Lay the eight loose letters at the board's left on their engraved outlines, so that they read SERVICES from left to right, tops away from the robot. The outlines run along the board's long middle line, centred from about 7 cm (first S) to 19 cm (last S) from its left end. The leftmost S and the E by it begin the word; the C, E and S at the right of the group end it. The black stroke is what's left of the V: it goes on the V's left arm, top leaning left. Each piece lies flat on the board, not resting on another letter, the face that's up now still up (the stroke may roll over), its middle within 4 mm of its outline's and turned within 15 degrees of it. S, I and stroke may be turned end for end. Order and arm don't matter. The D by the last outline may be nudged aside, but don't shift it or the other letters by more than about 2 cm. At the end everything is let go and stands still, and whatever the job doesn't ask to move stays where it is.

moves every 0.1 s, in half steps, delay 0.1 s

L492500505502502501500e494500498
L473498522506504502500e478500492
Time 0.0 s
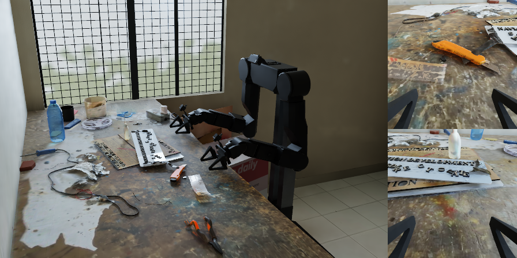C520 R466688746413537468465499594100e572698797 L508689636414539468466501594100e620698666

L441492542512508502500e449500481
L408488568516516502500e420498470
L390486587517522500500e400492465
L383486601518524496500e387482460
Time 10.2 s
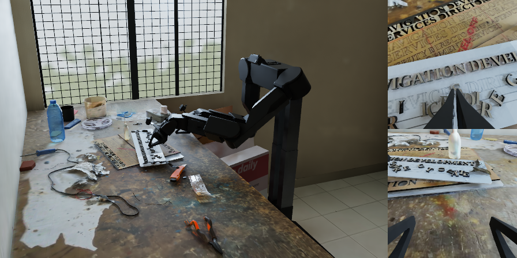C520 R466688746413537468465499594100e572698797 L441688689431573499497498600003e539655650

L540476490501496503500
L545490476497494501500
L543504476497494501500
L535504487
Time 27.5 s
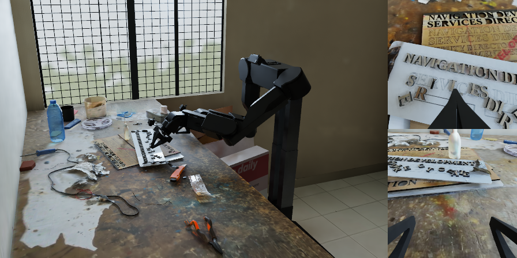C520 R466688746413537468465499594100e572698797 L444687679438573471456498590000e536654656

L504508506e499496497
hold
L499494497
L497494497
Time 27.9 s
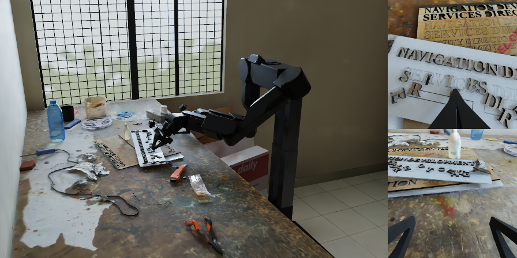C520 R466688746413537468465499594100e572698797 L445690680439574472456498590000e536654657

L499494497
L500494496
L498496499
L498496499
L499500502500500500526
L500502504500502500526
L502508505501500498518
L504512506
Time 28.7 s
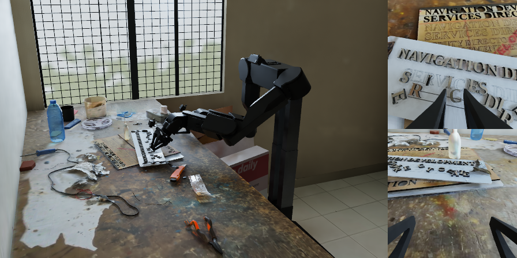C520 R466688746413537468465499594100e572698797 L445690680438573472457498590024e536654657

L504514506
L504518506
L504518506
L507522505
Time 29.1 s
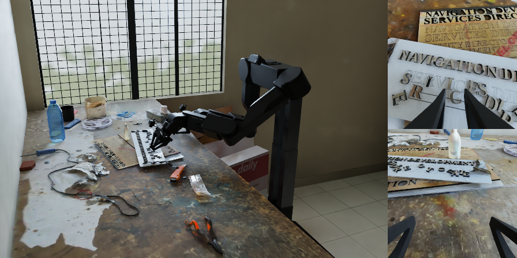C520 R466688746413537468465499594100e572698797 L445689680438573471456498590025e536654657

L508520507
L508520507
L506518507
L506518507
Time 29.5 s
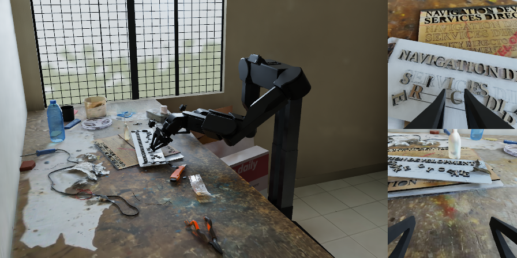C520 R466688746413537468465499594100e572698797 L445690680438572471456499590025e536654657

L506518507
L506512507
L502506505
L500500504
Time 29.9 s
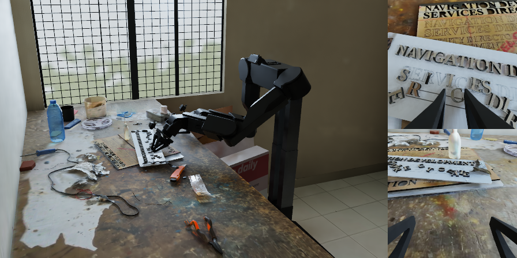C520 R466688746413537468465499594100e572698797 L446692680439573471456499590025e537655658

hold
hold
hold
hold
